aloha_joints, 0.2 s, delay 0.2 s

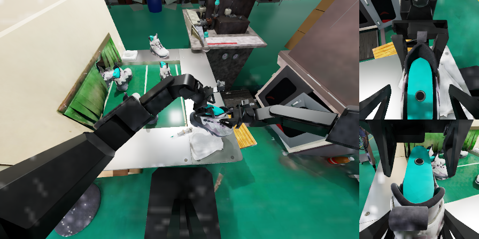R joints -50 57 89 -87 -41 35 -29, 477 -166 200, 18 96 -20, 98 -18 0, 53. L joints 43 -7 -52 80 54 -49 -62, 487 -125 244, -15 -74 -66, -98 19 1, 79. Torso joints 13. Base. Camera 219 25 616, 49 0 -87, 0 -100 0
[0.757, -0.130, -0.906, 1.400, 0.943, -0.858, -1.077, 0.79, -0.875, 0.992, 1.556, -1.522, -0.716, 0.603, -0.513, 0.53, 0.013, 0.000, 0.000, 0.000]

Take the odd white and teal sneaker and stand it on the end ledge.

[0.750, -0.124, -0.906, 1.391, 0.933, -0.860, -1.076, 0.80, -0.875, 0.992, 1.556, -1.522, -0.716, 0.603, -0.513, 0.23, 0.013, 0.000, 0.000, 0.000]
